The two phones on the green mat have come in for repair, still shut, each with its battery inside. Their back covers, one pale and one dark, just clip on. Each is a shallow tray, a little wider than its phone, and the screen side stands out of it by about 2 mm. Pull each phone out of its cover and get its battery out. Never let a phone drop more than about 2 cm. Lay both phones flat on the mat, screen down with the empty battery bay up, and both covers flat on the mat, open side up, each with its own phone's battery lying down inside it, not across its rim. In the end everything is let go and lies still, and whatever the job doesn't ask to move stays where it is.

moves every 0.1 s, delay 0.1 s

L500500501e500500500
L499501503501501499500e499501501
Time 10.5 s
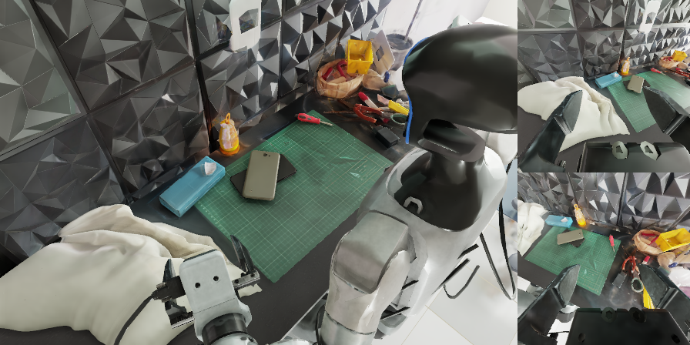C551 R583606400426558534544504590083e632601357 L480607306468522592594496533082e518628262

L498503506502502498500e497502503
L496504510502503497500e495503505
L495505514503504497500e493504506
L494507518503505496500e492504508
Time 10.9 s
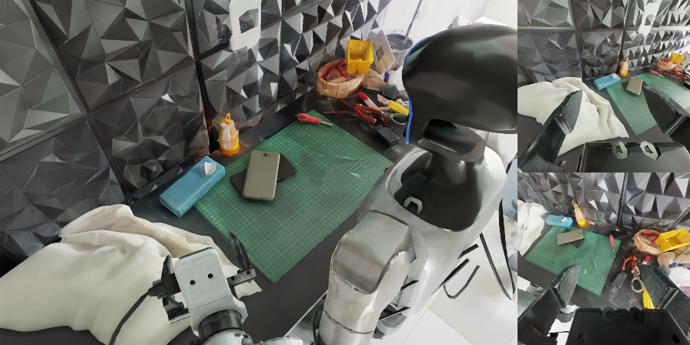C551 R583606400426558534544504590083e632601357 L479608308470520593595493532082e517628263

L494508523503506495500e490505510
L494509527503507494500e489505511
L495510531504508493500e488505513
L496512534503509493500e488505514
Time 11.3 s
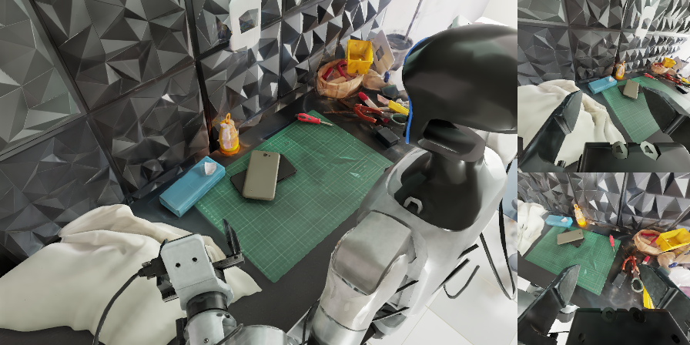C551 R583606400426558534544504590083e632601357 L476610316477518596596485525082e513630267

L498512538503509492500e487505516
L500513542502510492500e486504518
L504513545501511493500e485503520
L507513548499512493500e484502521
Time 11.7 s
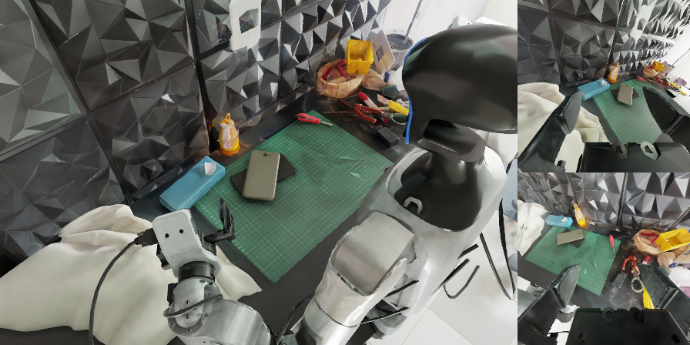C551 R583606400426558534544504590083e632601357 L475615329489516598596476515082e509632273

L511513550498512494500e484501522
L515514551497512494500e484500523
L519514551495512496500e485499523
L522515550494513496500e485497524
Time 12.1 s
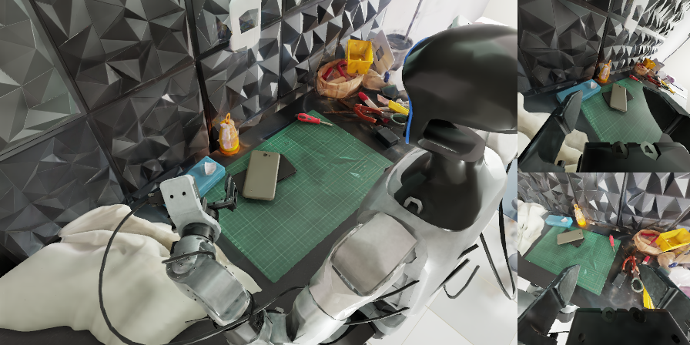C551 R583606400426558534544504590083e632601357 L479621349504521598595468503082e503632282

L525516549493513498500e486496524
L527517546492512499500e487495525
L530517543491511501500e488494525
L531518539490511502500e488492525
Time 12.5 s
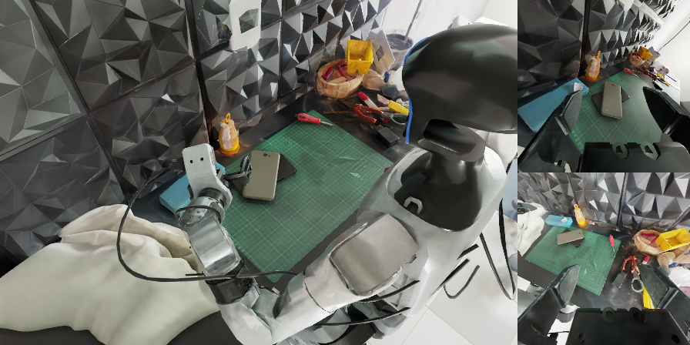C551 R583606400426558534544504589083e632601357 L487628365518532593594466494082e498630291

L531519535489510504500e489490524
L530520531489509506500e490489524
L528520527488508507500e491489523
L525520523489508509500e492488523
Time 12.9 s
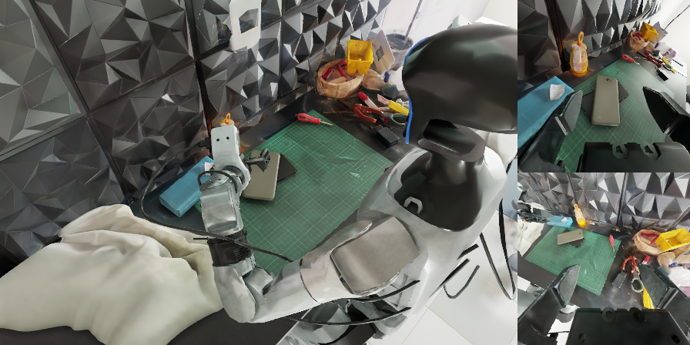C551 R583606400426558534544504589083e632601357 L496636374524546586595470490082e495628298

L521519518489507510500e493488521
L518519514489506510500e494488519
L514517512490505511500e494487518
L511516509491504511500e495488516
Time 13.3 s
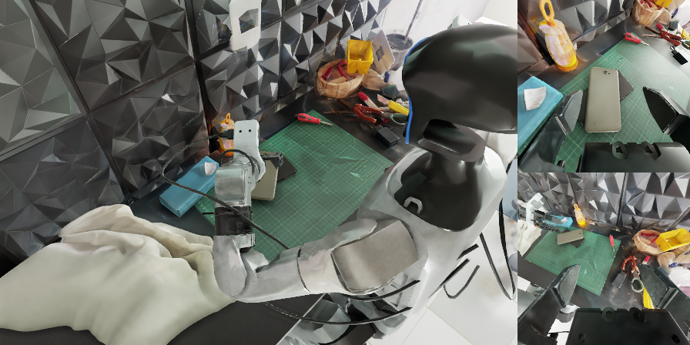C551 R583606400426558534544504589083e632601357 L503646379522564574597481487082e493623305

L507513508493503511500e496489514
L505510506494503511500e497490513
L502507506495502510500e497490512
L501504505497502509500e498491510
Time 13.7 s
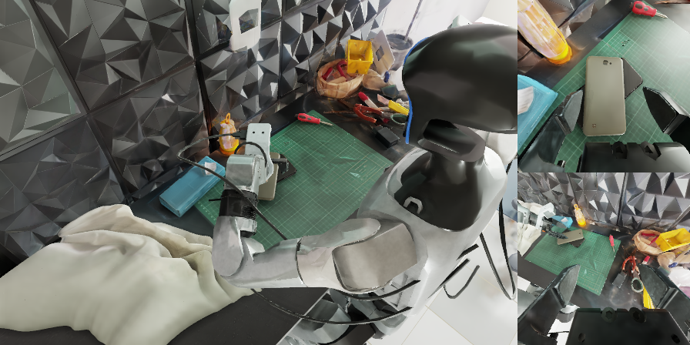C551 R583606400426558534544504589083e632601357 L504653380515575565599493485082e491620309

L500501505498501507500e498492508
L500497506500501506500e499493507
L499494507501501504500e499494506
L501491507503501502500e499496504
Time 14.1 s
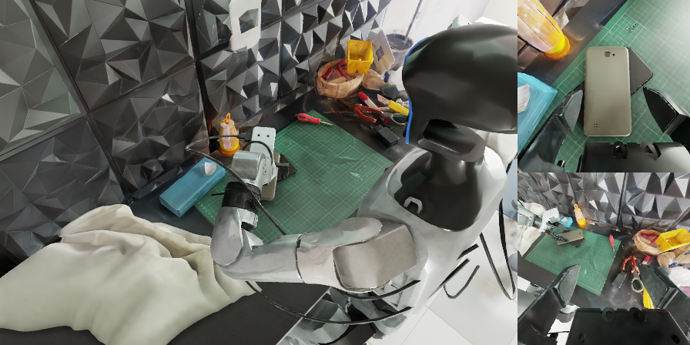C551 R583606400426558534544504589083e632601357 L504657379510579561599499485082e491619311

L501489507504501501500
L501487508504501501500
L501488507504501501500
L500488507504501501500
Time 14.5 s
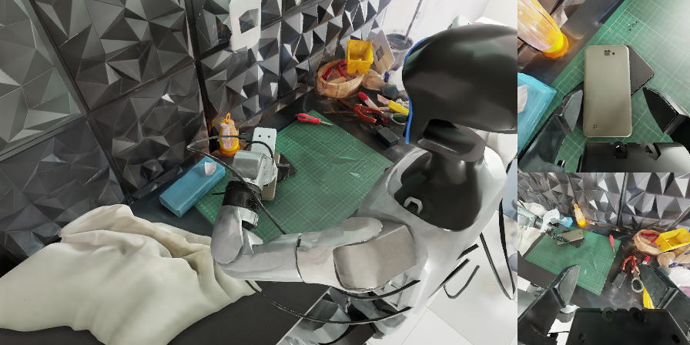C551 R583606400426558534544504589083e632601357 L504657380510579561599500484082e491618311

L501490506503501500500
L500492505
L500495503
hold
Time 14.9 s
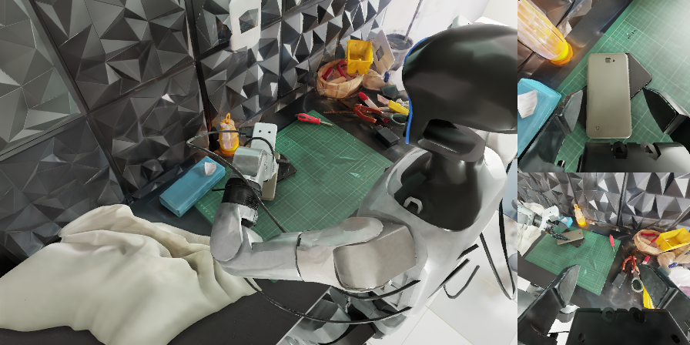C551 R583606400426558534544504589083e632601357 L504654381510577563599501484082e491618312

hold
hold
R499500500e500500500
R497501500500498501500e499501501
R493501500499496503500e499502502
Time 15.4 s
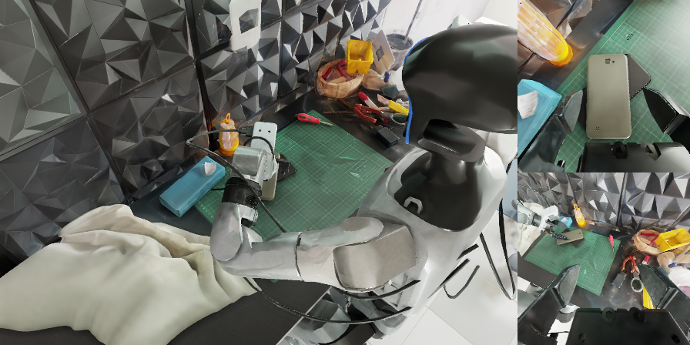C551 R583606400426558534545504589083e632601357 L504654381510577563599500484082e491617312

R489502501499493504500e498504504
R486503501499491506500e497505505
R483504501499489507500e497506506
R481504502499489508500e496507506
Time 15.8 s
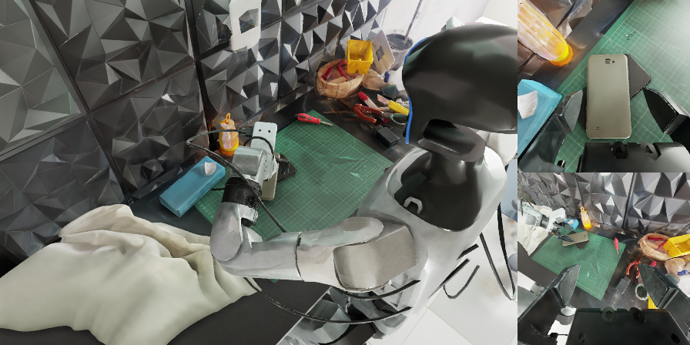C551 R578607400420554526535508593083e631603359 L504654381510577563599500484082e491617312

R479505501499487509500e495507508
R477506499499486510500e495508508
R475507498499485510500e494509509
R474507497499484511500e493509510
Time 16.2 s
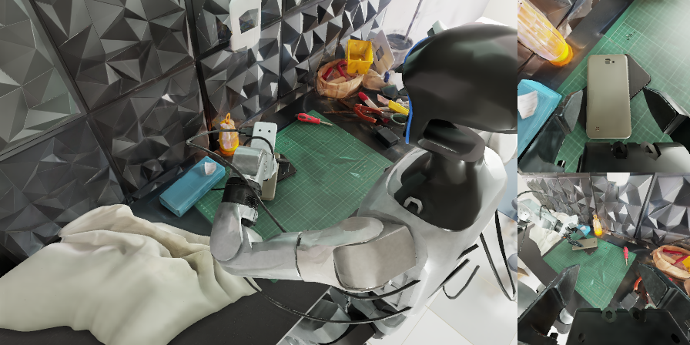C551 R572609400412545514522512597083e630605361 L504654381510577563599500484082e491617312

R473508496499484511500e492510511
R473509494499484512500e492510510
R473510492500483512500e491510510
R474511489500483512500e491509510
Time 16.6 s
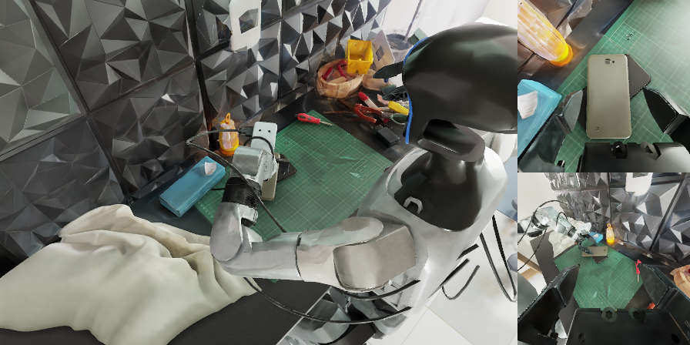C551 R561612399405531494499516599083e627609365 L504654381510577563599500484082e491617312

R474512487500483511500e490509510
R475512485500484511500e490509510
R477512483501484511500e489509510
R479512481501485511500e490508509
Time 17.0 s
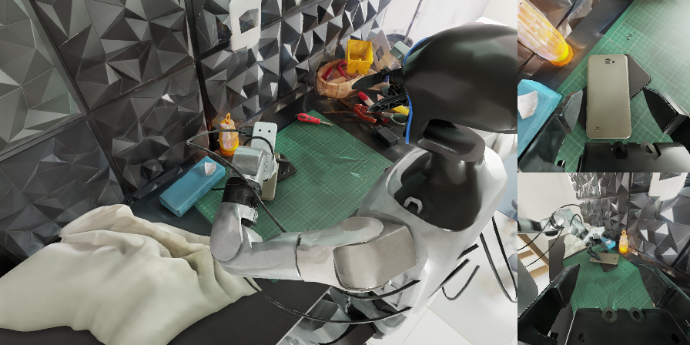C551 R554617396404520478481515597083e624612369 L504654381510577563599500484082e491617312

R481512479502485510500e489507509
R483512478502485509500e489506509
R485511478502486509500e489506509
R487510478502487508500e490505508
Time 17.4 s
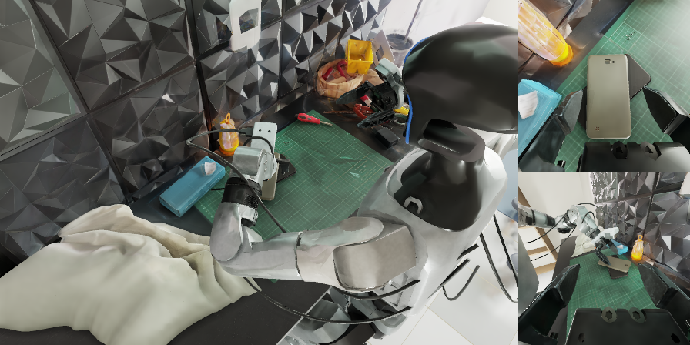C551 R547623389408510461462510592083e620615372 L504654381510577563599500484082e491617312

R489509479502488508500e490505507
R491508480502488507500e491504507
R494507481502489506500e492503506
R495505483502491505500e493502505
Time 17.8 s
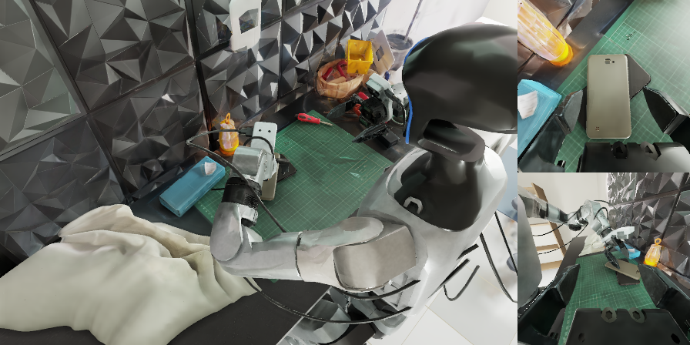C551 R544627382414505449450506586083e617616374 L504654381510577563599500484082e491617312

R496503486502493505500e495502504
R497500489502494505500e495501503
R498498492501496504500e497501502
R498496495501497503500e498501502
